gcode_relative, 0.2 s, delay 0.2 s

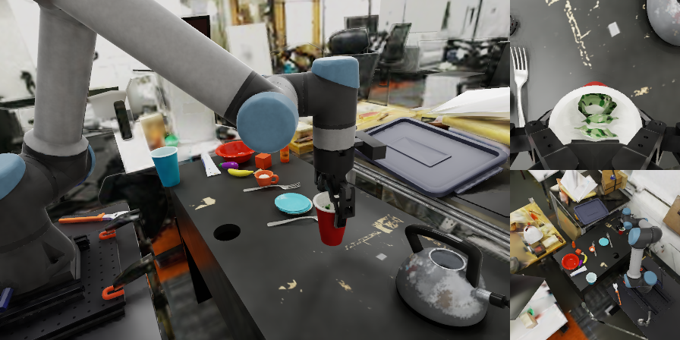R 567 -271 113, 1 0 -100, -35 -94 0, 71. Camera 206 -642 462, 42 80 -43, 87 -49 -9

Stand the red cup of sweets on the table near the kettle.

G91 G1 X-20.5 Y-39.5 Z-2.5 A-0.3 B-0.1 C-0.9 S71.0
